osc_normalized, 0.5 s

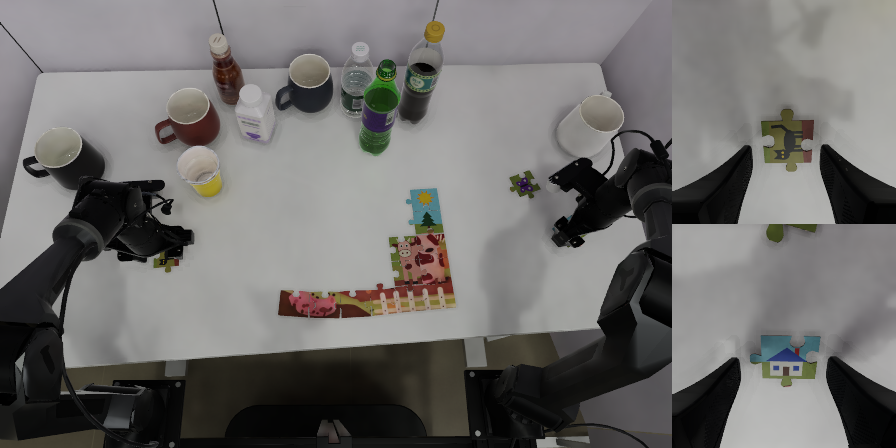R 290 -460 25, -1 0 -100, 55 -84 0, 70. L 256 286 25, -2 1 -100, 7 -100 -1, 56. Camera -3 -2 848, 35 -3 -94, -2 -100 2

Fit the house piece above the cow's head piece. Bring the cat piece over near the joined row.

[0.000, 0.000, 0.000, 0.000, 0.000, 0.000, -0.42, -0.004, -0.001, -0.006, -0.001, 0.001, -0.006, -0.14]
